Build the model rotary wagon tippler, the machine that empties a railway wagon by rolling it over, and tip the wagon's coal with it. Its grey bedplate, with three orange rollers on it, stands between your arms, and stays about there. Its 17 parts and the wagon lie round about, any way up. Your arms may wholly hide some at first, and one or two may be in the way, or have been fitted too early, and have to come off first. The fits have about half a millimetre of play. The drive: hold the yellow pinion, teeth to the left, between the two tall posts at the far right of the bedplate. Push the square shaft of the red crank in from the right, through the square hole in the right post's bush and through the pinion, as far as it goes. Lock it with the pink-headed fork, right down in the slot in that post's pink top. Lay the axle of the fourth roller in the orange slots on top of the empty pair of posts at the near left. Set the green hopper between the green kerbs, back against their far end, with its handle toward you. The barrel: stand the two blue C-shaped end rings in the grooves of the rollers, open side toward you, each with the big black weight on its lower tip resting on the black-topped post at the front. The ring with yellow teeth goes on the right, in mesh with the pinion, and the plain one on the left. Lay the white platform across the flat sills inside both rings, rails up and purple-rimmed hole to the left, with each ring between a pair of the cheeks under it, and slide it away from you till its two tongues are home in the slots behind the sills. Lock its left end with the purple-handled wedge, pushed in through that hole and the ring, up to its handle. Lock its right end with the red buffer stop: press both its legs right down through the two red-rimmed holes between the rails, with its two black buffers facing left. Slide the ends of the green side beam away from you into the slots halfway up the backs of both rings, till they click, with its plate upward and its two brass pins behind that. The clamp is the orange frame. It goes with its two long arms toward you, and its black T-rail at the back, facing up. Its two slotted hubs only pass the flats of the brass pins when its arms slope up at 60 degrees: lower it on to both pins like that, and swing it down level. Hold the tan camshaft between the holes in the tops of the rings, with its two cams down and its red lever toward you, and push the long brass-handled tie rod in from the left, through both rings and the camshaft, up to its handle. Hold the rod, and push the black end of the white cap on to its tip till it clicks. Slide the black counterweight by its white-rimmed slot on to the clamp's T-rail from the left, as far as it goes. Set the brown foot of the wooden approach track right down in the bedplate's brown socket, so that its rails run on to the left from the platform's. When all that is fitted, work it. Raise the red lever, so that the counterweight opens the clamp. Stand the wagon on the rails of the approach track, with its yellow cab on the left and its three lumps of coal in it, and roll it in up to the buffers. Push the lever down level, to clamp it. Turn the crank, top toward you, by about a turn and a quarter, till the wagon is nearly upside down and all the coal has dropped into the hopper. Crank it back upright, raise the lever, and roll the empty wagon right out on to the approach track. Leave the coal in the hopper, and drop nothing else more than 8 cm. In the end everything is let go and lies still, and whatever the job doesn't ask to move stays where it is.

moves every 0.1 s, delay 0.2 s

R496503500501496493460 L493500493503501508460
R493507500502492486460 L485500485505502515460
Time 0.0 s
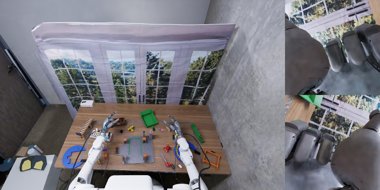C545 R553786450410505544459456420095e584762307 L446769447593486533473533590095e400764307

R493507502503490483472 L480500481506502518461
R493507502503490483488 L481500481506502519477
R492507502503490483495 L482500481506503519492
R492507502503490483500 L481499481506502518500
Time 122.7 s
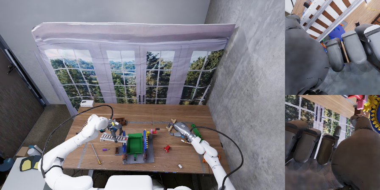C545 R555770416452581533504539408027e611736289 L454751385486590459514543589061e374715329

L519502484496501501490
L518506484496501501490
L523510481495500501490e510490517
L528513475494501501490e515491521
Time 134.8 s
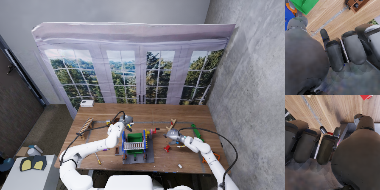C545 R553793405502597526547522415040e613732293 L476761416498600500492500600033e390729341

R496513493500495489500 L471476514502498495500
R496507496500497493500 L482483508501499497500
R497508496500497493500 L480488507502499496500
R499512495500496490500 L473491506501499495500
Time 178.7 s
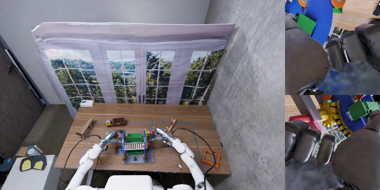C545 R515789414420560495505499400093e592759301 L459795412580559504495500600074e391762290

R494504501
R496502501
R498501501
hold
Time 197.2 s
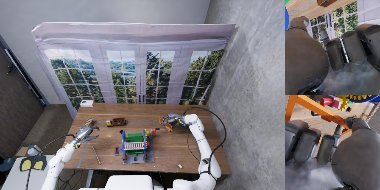C545 R541769431427556460496438421010e598736327 L410770409545581537496460592030e374743275

R478486502499496501493
R479486500499495500493
R474486497497494500493e494487517
R466481497497492500493e491485520
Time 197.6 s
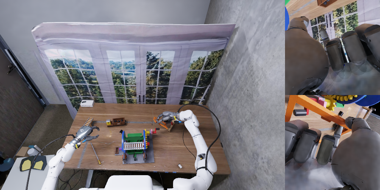C545 R530764430430553453503436424010e594734334 L410770409545581537496460592030e374743275

R479488499498495499493
R479487497498495499493
R475487493496494498493
R467482491497492498493
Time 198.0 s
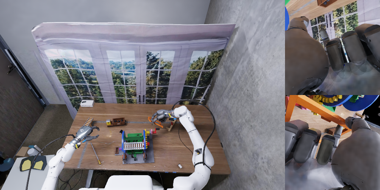C545 R519759429435552445509432427010e591730340 L410770409545581537496460592030e374743275

R479487495498494499493e495483513
R480488493498494498493e496480513
R479489490497493495493
R470484485496491495493
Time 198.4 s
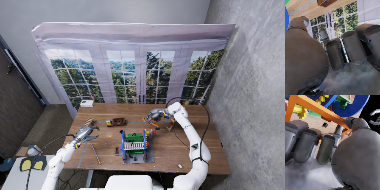C545 R509754425441550436515429431010e587726346 L410770409545581537496460592030e374743275

R479488491498494497493
R482490490497495495493
R479491484496493493493e490473514
R471486479496490492493e486467517
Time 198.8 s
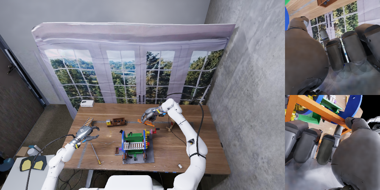C545 R499750420451550428516425436010e582720352 L410770409545581537496460592030e374743275

R475490478496492489493
R475493476495492487493
R481495480496493490493
R479499482497495489493e481470511
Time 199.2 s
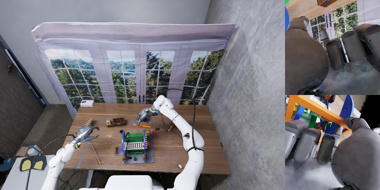C545 R489746411466550420513418444010e576710357 L410770409545581537496460592030e374743275

R478506482496497486493e477466511
R481505483498497487493
R483512491499499492493
R484518497499500496493
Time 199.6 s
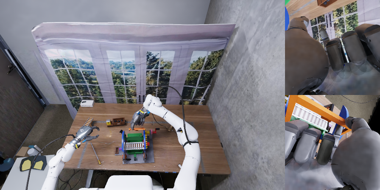C545 R479747402480549415504414449010e567701362 L410770409545581537496460592030e374743275

R483519497499500497493e484493503
R488516498e488489502
R497513501
R501512502
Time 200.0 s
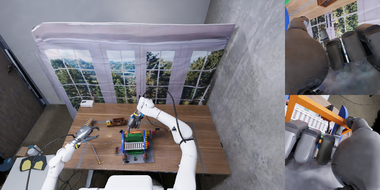C545 R472753400484549414499413451010e560699364 L410770409545581537496460592030e374743275

R501511502
R501509501e498495500
R501508501e498493500
R503507503
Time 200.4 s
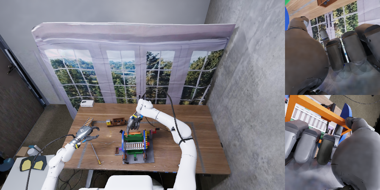C545 R471758399484549414499413450010e559698364 L410770409545581537496460592030e374743275

R503507503
R501506502
R501504501
R501501502e498496500
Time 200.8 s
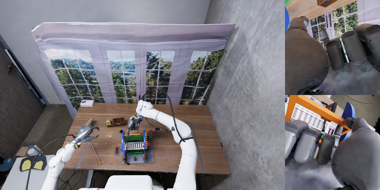C545 R472761400485550415498413450010e559697364 L410770409545581537496460592030e374743275

R501500502e498495500
R502499503
R501499502
R501499502
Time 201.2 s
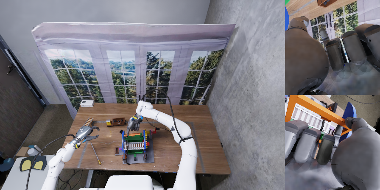C545 R472762400484549414498413450010e559697364 L410770409545581537496460592030e374743275

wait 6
R500503501501500497493
R500506501502500495493
R499507500501500496493
R500507499
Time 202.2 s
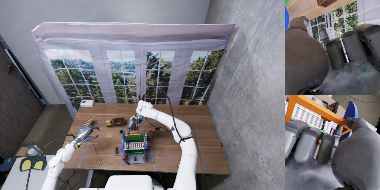C545 R472762401485551415496414449010e558696364 L410770409545581537496460592030e374743275

R502506500
R503506499
R504505500500501502493e507497499
R504505500500501504493e511499498
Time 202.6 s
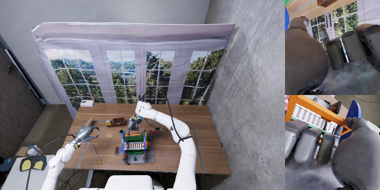C545 R472764401486551415494414449010e558696364 L410770409545581537496460592030e374743275

R505504500500502504493
R503505499499502504493
R501507498
R500508498
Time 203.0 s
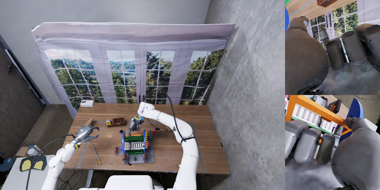C545 R474765401481551416497414449009e561696363 L410770409545581537496460592030e374743275

R499510498
R500511498
R500510498
R501508498
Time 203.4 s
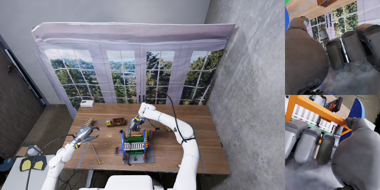C545 R473767401480550416499414449009e562698363 L410770409545581537496460592030e374743275

R501506498
R501505497
R501505497
R501505498
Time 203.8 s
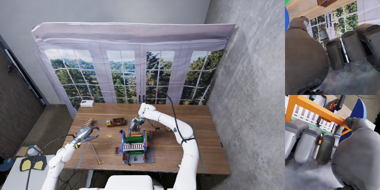C545 R473768402480550416499414449009e562698363 L410770409545581537496460592030e374743275

R501504498
R501503498
hold
hold
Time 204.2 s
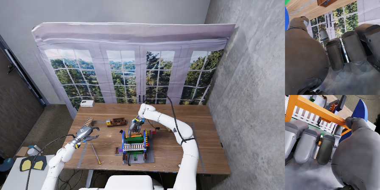C545 R473769401480550415498414450009e562699363 L410770409545581537496460592030e374743275

hold
R500498501498501500493
R500496502496501499493
R500495503495501499493
R499494504496501499493
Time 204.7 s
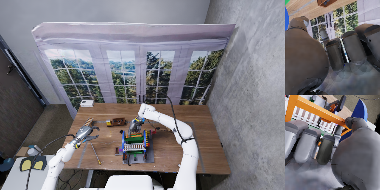C545 R474769401480548415498413451009e561699363 L410770409545581537496460592030e374743275

R499494504496502500493
R498494503497503500493
R498495502499504500493
R498496501500505501493
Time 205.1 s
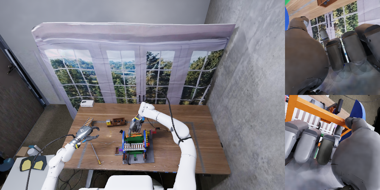C545 R474768401479543412495410457009e558699364 L410770409545581537496460592030e374743275

R498496501500503501493
R499496501e501494500
R499496501e500494500
R499496502
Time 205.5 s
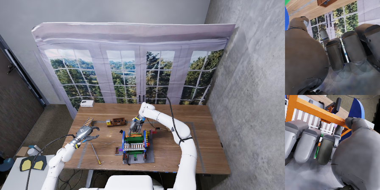C545 R473768401474542413493409459009e559699364 L410770409545581537496460592030e374743275

R498496502
R498497502
R499497501
R499498501
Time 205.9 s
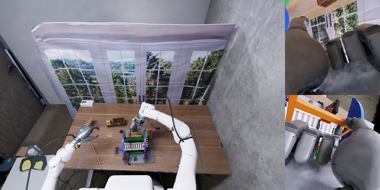C545 R473768401475541413493409459009e559698364 L410770409545581537496460592030e374743275

hold
hold
hold
hold
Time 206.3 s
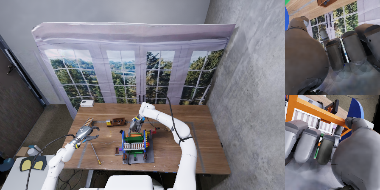C545 R473767401474542413494409459009e558698364 L410770409545581537496460592030e374743275

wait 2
R500499501498500500493
R500499502496500500493
R501499503495500500493
R501499503495500500493
R501501501496500500493
R501503499
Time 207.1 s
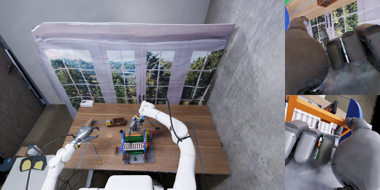C545 R473766403475538411494407463009e555698364 L410770409545581537496460592030e374743275

R501504496500500500493
R501505494502500500493e510493499
R501505493502500500493e511493499
R502505493502499499493
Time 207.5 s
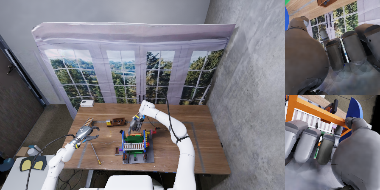C545 R473767403474538411494407463009e555698364 L410770409545581537496460592030e374743275

R501505494502499499493
R501505494501500500493
R501504494
R502503495
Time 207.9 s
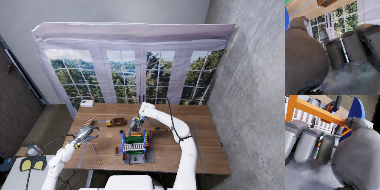C545 R473768402474542413494410458009e558696364 L410770409545581537496460592030e374743275

R501504495
R501504495
R501503495
R501503496
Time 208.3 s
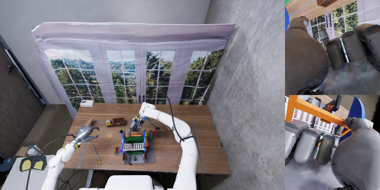C545 R473768402474543414495410457009e559696364 L410770409545581537496460592030e374743275

R501503497
hold
R500498501
R499498501
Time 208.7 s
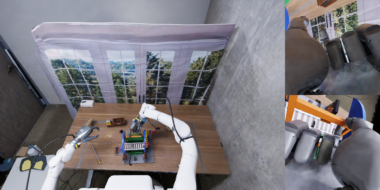C545 R474769401474541413494409459009e559697364 L410770409545581537496460592030e374743275

R499498502
R500498502
R500498501
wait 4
R501503496507500501493
R502506492513500502493
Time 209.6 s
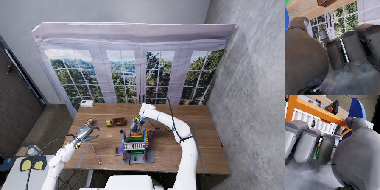C545 R474769401474541413494409459009e561696363 L410770409545581537496460592030e374743275

R502506489515500501493
R501506489515500501494
R500507490515499501494
R500508490515499500494
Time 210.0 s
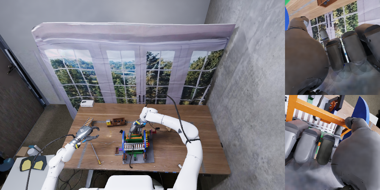C545 R474771398473555421496418443009e570696361 L410770409545581537496460592030e374743275

R500508491515500500494
R501508491515500500494
R501509492515499501494
R501509493515499501494
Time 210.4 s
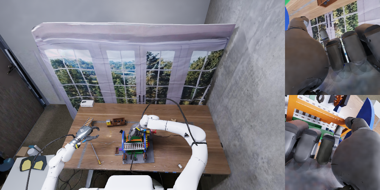C545 R474774395472571435496432427009e579698357 L410770409545581537496460592030e374743275

R501511495516500500494
R501512495516500500494
R501512496515500500494
R501512495514500500494
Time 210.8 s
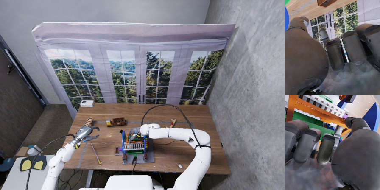C545 R474777393472583453497450413009e585702354 L410770409545581537496460592030e374743275

R501508496508500500494
R501508496508500500494e504514495
R501509496510500500494e504516494
R500509495509500501494
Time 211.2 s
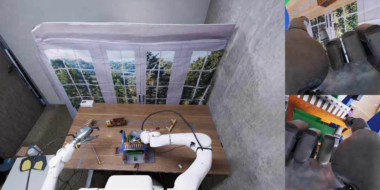C545 R474780392471590468497466406009e587706352 L410770409545581537496460592030e374743275

R500509496509500501494
R501509495510500500494
R501509495509500500494
R501506496504500500494
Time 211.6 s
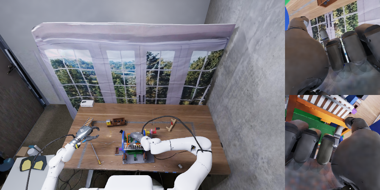C545 R474782392470594482497480402009e589711350 L410770409545581537496460592030e374743275

R500504497
R500503498
R501503498
R501503498
